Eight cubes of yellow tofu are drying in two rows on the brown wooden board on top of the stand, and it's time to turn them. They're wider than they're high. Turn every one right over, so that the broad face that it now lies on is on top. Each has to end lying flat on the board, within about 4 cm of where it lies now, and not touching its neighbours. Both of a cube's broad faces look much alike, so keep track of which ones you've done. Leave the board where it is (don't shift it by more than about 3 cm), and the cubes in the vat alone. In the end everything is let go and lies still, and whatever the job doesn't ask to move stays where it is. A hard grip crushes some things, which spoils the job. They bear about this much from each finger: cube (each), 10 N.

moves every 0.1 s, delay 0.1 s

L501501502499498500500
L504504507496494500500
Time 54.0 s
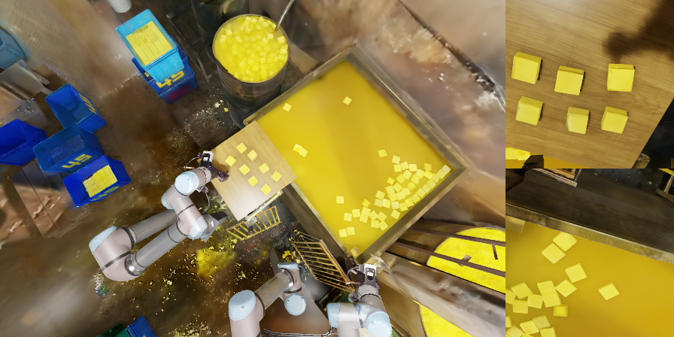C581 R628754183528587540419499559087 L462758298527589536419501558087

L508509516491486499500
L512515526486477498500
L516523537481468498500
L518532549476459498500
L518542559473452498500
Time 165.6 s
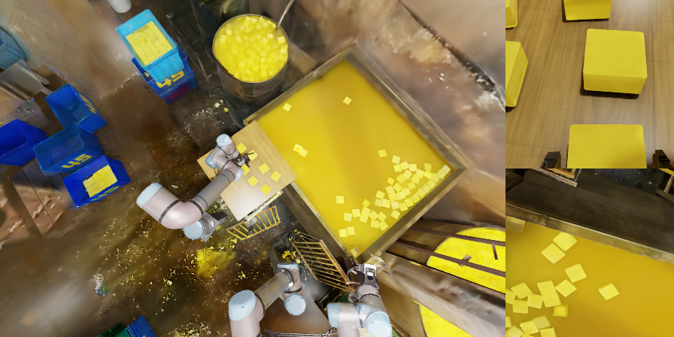C581 R628754183528587540419499559087 L489836306530589465426499433066

L483484520526499523500
L480480524525497523500
L475477525524496523500
L470474525524495523500
L466472524523495523500
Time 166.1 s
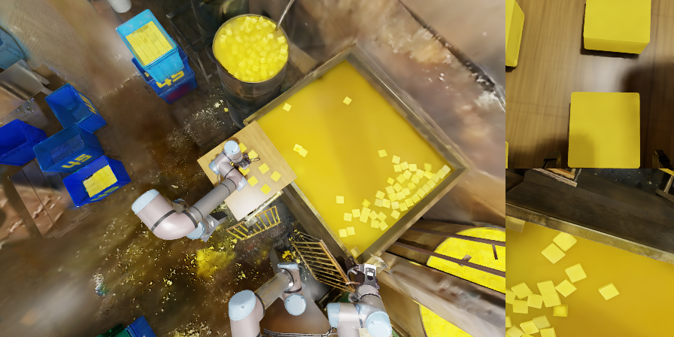C581 R628754183528587540419499559087 L482831312507599490428498431066

L463471523523495523500
L463472521523495523500
L463473519523495523500
L467475516523495523500
L469478514523495523500
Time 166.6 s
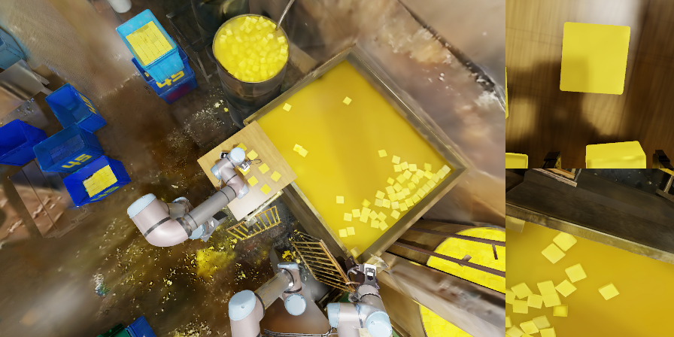C581 R628754183528587540419499559087 L471823319482597513432497426066

L475482512523496523500
L479485510523496523500
L484488508521496521500
L488490506519496519500
L492493504513498513500
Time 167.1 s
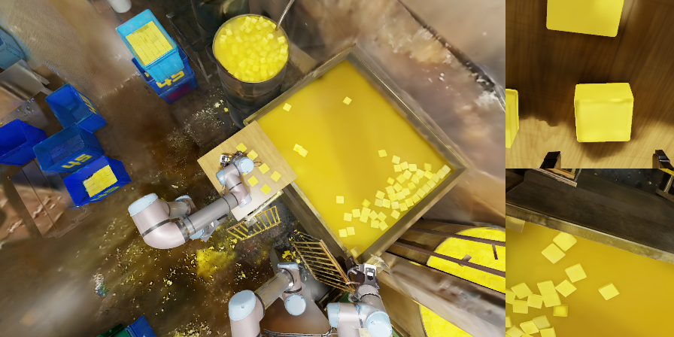C581 R628754183528587540419499559087 L465819322458585533437499423066

L496496502508499509500
L498498501504499505500
L499500500502500502500
hold
hold
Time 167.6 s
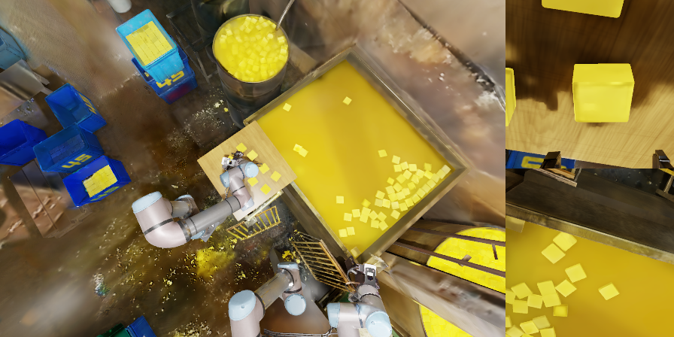C581 R628754183528587540419499559087 L463818322452579538438500422066

hold
hold
hold
hold
hold
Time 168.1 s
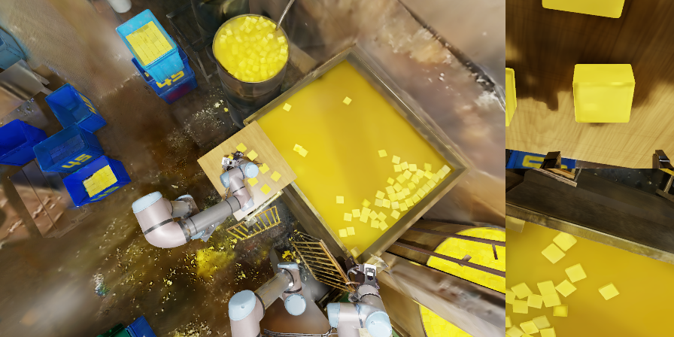C581 R628754183528587540419499559087 L464818322452579539437500422066

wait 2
L499504500501500502500
L499508500502500503500
L499512501503500504500
L499515501504500505500
L499517501505500506500
L499518501505500506500
L499518501505500506500
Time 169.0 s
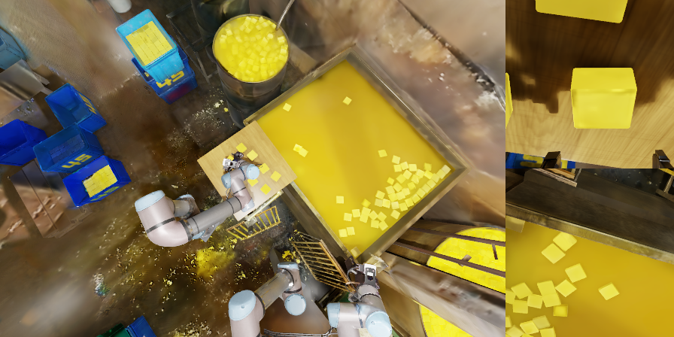C581 R628754183528587540419499559087 L463822322449575541437500422066

L499518501505500506500
L499518501505500506500
L499518501505500506500
L499518501504500505500
L499519501502500504500
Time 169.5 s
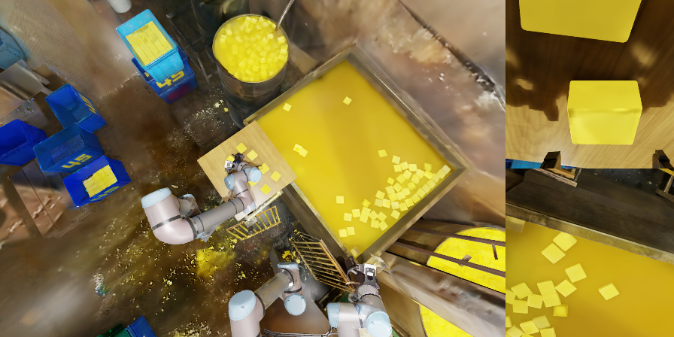C581 R628754183528587540419499559087 L463827323444570545437500422066

L500519501
L500519501
L500519500
L500518500
L500514500
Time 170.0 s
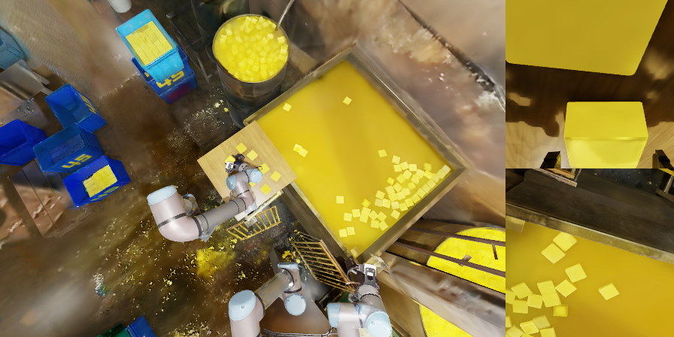C581 R628754183528587540419499559087 L463832323443569545438499422066

L500512500
L500510500
L500508500501500501484
L500505500501500501484
L500503500501500501484
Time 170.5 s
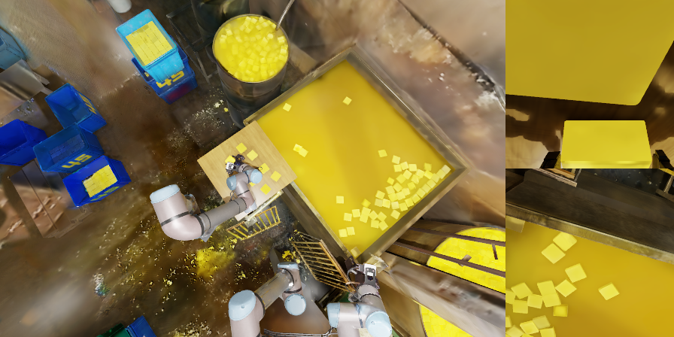C581 R628754183528587540419499559087 L463835323443568545438500422066

L500501501500500500490
L501497500496500494490
L501493500491500488500
L501491500486500482500
L501489499482500478500
